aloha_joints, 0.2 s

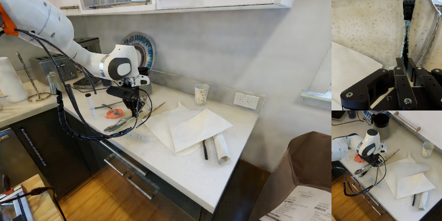R joints -1 18 10 -112 -4 130 0, 602 85 35, -1 0 -100, -17 99 0, 14. Camera 209 -494 475, 63 57 -52, 66 -75 -2
[-0.024, 0.306, 0.174, -1.959, -0.070, 2.267, 0.002, 0.15]

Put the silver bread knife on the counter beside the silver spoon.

[-0.020, 0.353, 0.171, -1.955, -0.078, 2.314, 0.008, 0.00]
